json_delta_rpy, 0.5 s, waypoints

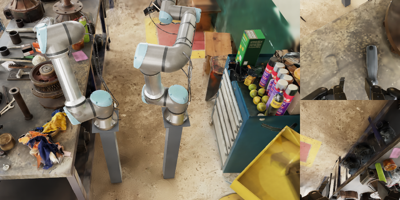R 518 -108 435, 61 33 -72, -45 89 2, 88. L 464 541 72, -12 -17 -98, -82 58 1, 40. Camera -1021 39 1317, 67 -6 -74, -9 -100 1

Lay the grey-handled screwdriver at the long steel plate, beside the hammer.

{"right": {"position": {"x": 0.3, "y": 0.0, "z": 0.0}, "rotation": {"roll": 0.2, "pitch": -0.1, "yaw": 0.4}}, "left": {"position": {"x": -21.6, "y": 6.7, "z": -6.4}, "rotation": {"roll": -7.1, "pitch": 4.9, "yaw": -1.2}, "grip": 0.64}}
